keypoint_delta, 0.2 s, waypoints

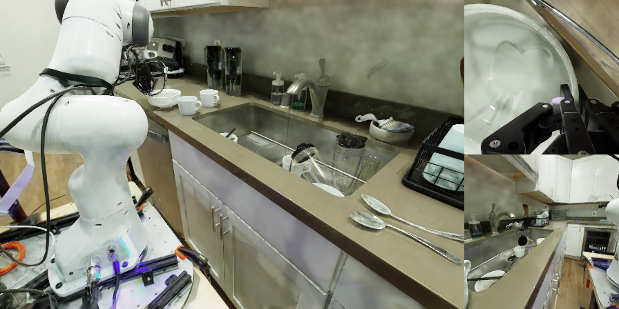R -414 303 1125, 14 99 -2, -98 14 11, 9. Camera 352, 0 49 87, 100 1 0

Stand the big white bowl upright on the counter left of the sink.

R501501491493500502510498499
